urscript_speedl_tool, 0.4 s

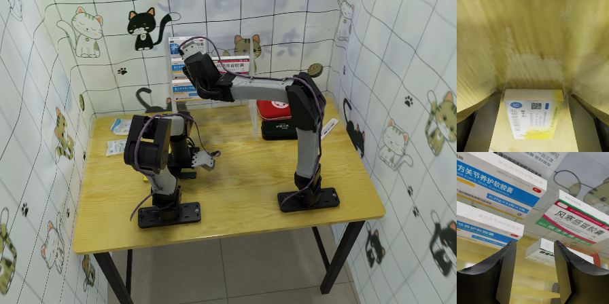R -71 799 1071, -14 24 96, 86 -45 23, 44. L -180 1054 838, 7 100 -1, -6 0 -100, 78. Camera 1069, 0 74 67, 100 0 0

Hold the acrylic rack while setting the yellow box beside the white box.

speedl(in_tool([-0.109, 0.031, -0.029, 0.05, -0.21, 0.20]), a=5) # right
rq_move(129) # right
speedl(in_tool([0.000, 0.000, 0.000, 0.00, 0.00, 0.00]), a=5) # left
rq_move(28) # left
